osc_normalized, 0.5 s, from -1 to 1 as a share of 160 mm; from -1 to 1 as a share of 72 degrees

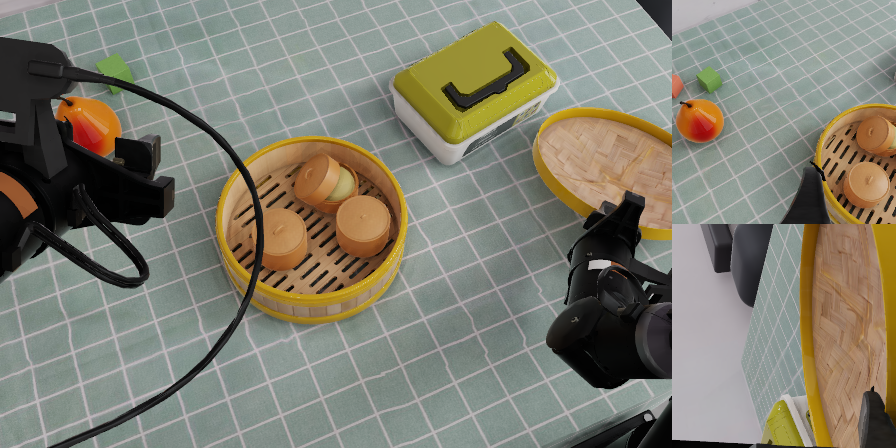R 237 -400 77, 60 -67 -43, -24 36 -90, 16. L 338 63 359, 65 -46 -60, -58 -82 0, 59. Camera 0 41 772, 45 -21 -87, -42 -91 0

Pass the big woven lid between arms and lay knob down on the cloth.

[0.000, 0.004, -0.002, 0.000, 0.000, 0.000, 1.00, 0.000, 0.000, 0.000, 0.000, 0.000, 0.000, -0.21]
